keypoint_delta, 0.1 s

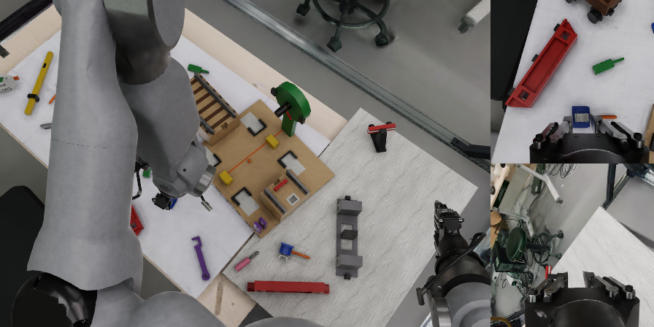R 376 837 241, 18 66 73, 15 71 -68, 22. L -183 986 313, -24 96 12, 46 0 89, 25. Camera 1016, 0 93 37, 100 0 0

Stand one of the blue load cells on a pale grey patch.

R500500500501503497499497503 L501469500488501478512501523
